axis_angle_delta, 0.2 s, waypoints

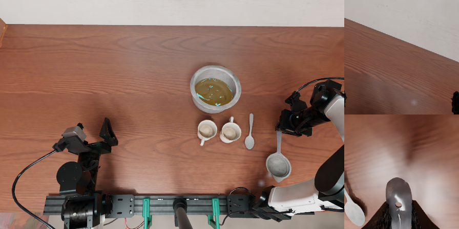R 259 -362 59, 1 15 -99, -27 -95 -15, 20. L 242 270 171, 99 3 -15, 9 -94 34, 95. Camera 65 35 785, 32 -1 -95, 0 -100 1

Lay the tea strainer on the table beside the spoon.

right position: -0.1 0.4 -1.6; rotation: 0.90 -0.37 0.24 1.6; gripper: 0.0
left position: 0.0 0.0 0.0; rotation: 0.32 -0.95 -0.03 0.1
